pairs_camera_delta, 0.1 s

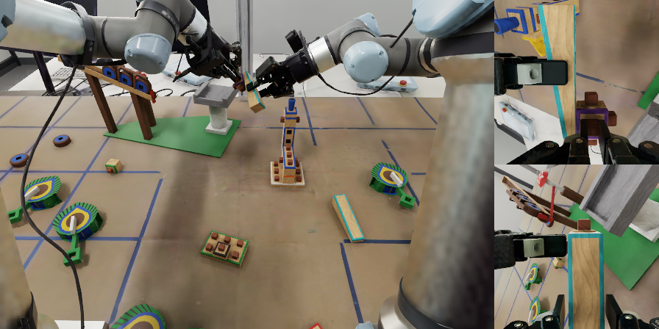R 20 -201 760, -85 35 40, 51 33 80, 42. L -32 -247 774, 51 32 80, -85 36 39, 13. Camera 587, -1 -75 -67

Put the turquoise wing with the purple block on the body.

R: position x=+1 y=+5 z=-2 rotation rx=+0.1 ry=+0.0 rz=+0.0 grip=+1 | L: position x=+0 y=+0 z=+0 grip=-13
